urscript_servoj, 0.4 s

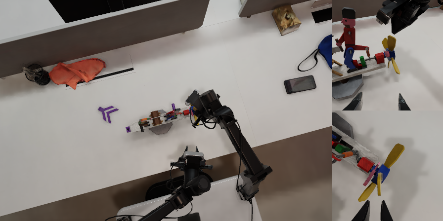R joints 15 111 116 -74 -5 -18, 424 -167 204, 29 18 -94, 57 -82 2, 14. L joints -72 96 76 -17 -46 -27, 266 -83 232, 85 -30 -44, -34 -94 0, 38. Camera 277 27 1353, 16 -4 -99, -26 -97 0
servoj([0.2639, 1.9425, 2.0249, -1.2830, -0.0905, -0.3171]) # right
rq_move(214) # right
servoj([-1.2553, 1.6766, 1.3344, -0.2938, -0.8077, -0.4705]) # left
rq_move(144) # left

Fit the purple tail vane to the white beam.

servoj([0.1285, 1.6238, 1.5744, -0.8980, -0.3282, -0.2871]) # right
rq_move(212) # right
servoj([-1.0697, 1.6397, 1.3348, -0.3857, -0.6884, -0.3990]) # left
rq_move(141) # left
